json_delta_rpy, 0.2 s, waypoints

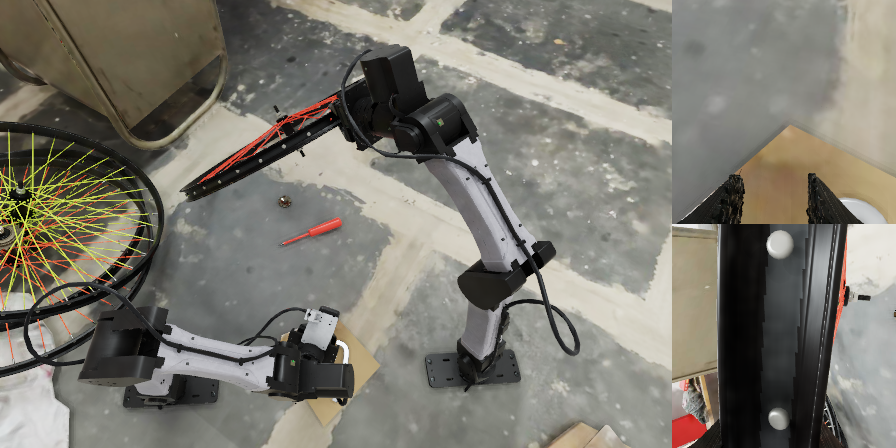R 385 -60 416, 68 49 -55, -44 -32 -84, 26. L 91 -3 68, 71 -25 -66, -39 -92 -7, 33. Camera -158 -33 959, 50 -2 -87, -6 -100 -2

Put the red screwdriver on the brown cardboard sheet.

{"right": {"position": {"x": 12.1, "y": 7.7, "z": 12.4}, "rotation": {"roll": 2.2, "pitch": -3.3, "yaw": -0.1}, "grip": 0.22}, "left": {"position": {"x": 37.7, "y": -7.0, "z": 23.3}, "rotation": {"roll": -4.4, "pitch": -0.6, "yaw": -9.4}, "grip": 0.36}}
